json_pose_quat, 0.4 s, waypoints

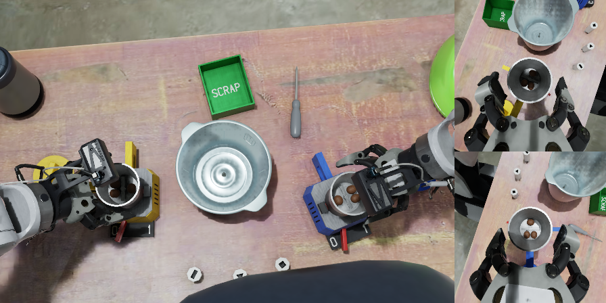R 306 -200 150, -20 68 -70, 96 29 0, 103. L 356 202 149, 26 -66 -70, -93 -36 0, 102. Camera 194 27 1082, 22 -2 -98, -9 -100 0
{"right": {"position": [0.306, -0.200, 0.150], "rotation": [0.308, -0.550, -0.742, -0.231], "gripper": 0.103}, "left": {"position": [0.356, 0.202, 0.149], "rotation": [0.217, 0.761, -0.521, 0.320], "gripper": 0.102}}

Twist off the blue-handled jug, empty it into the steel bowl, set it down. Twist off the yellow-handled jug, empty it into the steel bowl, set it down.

{"right": {"position": [0.305, -0.199, 0.148], "rotation": [0.310, -0.546, -0.745, -0.228], "gripper": 0.051}, "left": {"position": [0.357, 0.201, 0.147], "gripper": 0.050}}
